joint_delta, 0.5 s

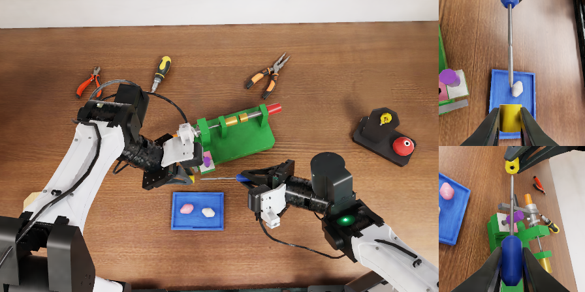R joints 25 68 21 17 -37 -68, 248 -26 149, 39 84 -38, 71 -1 70, 16. L joints -9 96 70 -71 41 77, 250 100 155, -19 -63 -76, -97 -1 25, 17. Camera 39 34 883, 36 0 -93, -2 -100 -1

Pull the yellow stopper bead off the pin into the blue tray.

R390492479450445528485 L622466360598491606497
